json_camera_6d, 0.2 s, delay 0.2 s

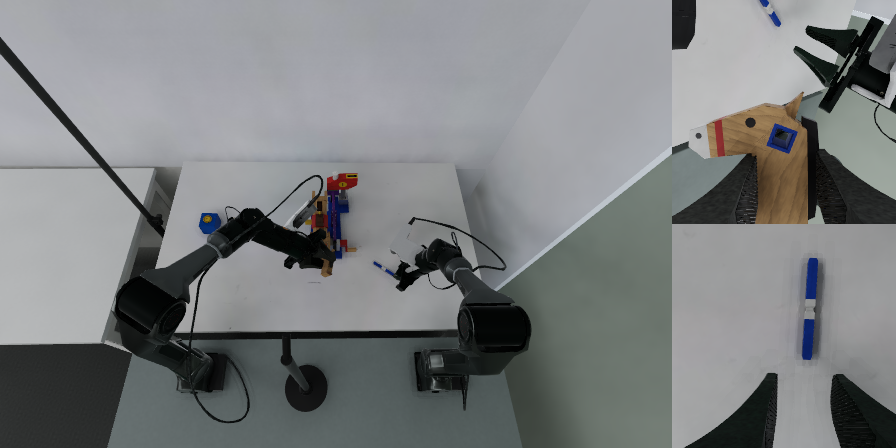R 186 139 988, -30 31 90, 54 -72 43, 33. L -24 92 858, 76 43 48, 64 -57 -51, 34. Camera 980, 1 -50 -87
{"right": {"position": [0.186, 0.139, 0.988], "rotation": [-0.785, -0.617, -0.046, 0.542, -0.722, 0.431], "gripper": 0.033}, "left": {"position": [-0.024, 0.092, 0.858], "rotation": [-0.052, -0.697, 0.715, 0.643, -0.571, -0.510], "gripper": 0.034}}

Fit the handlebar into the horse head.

{"right": {"position": [0.175, 0.141, 1.013], "rotation": [-0.769, -0.638, -0.040, 0.568, -0.710, 0.416], "gripper": 0.033}, "left": {"position": [-0.024, 0.092, 0.858], "rotation": [-0.051, -0.698, 0.715, 0.642, -0.571, -0.512], "gripper": 0.000}}
